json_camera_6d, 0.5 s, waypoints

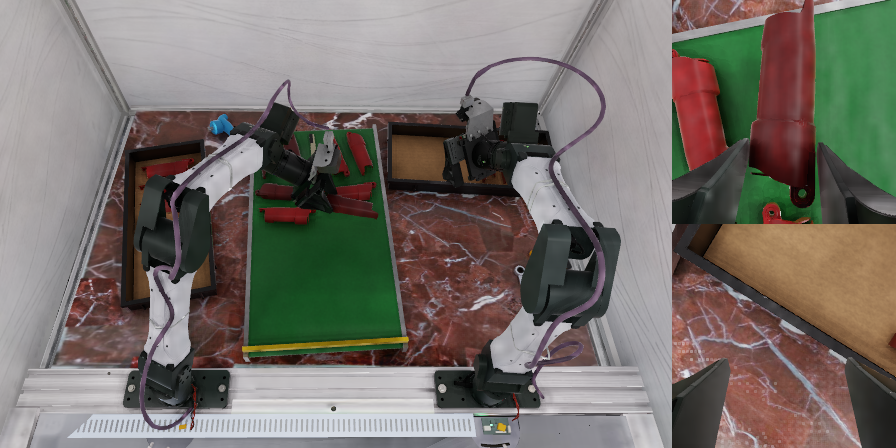R 275 -128 1014, -36 -22 91, 88 -41 25, 73. L -10 -55 998, 85 40 35, -19 84 -51, 40. Camera 952, 1 -51 -86
{"right": {"position": [0.275, -0.128, 1.014], "rotation": [-0.320, -0.885, -0.338, 0.877, -0.412, 0.248], "gripper": 0.073}, "left": {"position": [-0.010, -0.055, 0.998], "rotation": [0.499, -0.362, -0.787, -0.189, 0.841, -0.507], "gripper": 0.040}}

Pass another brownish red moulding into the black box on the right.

{"right": {"position": [0.148, -0.061, 0.954], "rotation": [-0.584, -0.635, -0.505, 0.426, -0.770, 0.475], "gripper": 0.074}, "left": {"position": [-0.004, -0.046, 0.985], "rotation": [0.474, -0.362, -0.802, -0.238, 0.825, -0.513], "gripper": 0.016}}
